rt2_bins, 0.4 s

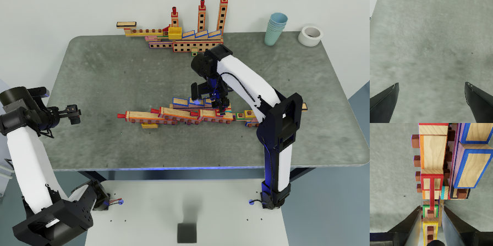R 317 -140 146, 0 -25 -97, 100 1 0, 21. L 242 403 204, 56 10 -82, 18 -98 1, 74. Camera -125 -9 823, 48 1 -88, -1 -100 -1

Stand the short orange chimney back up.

0 128 136 122 125 128 129 197 128 128 128 128 128 128 40
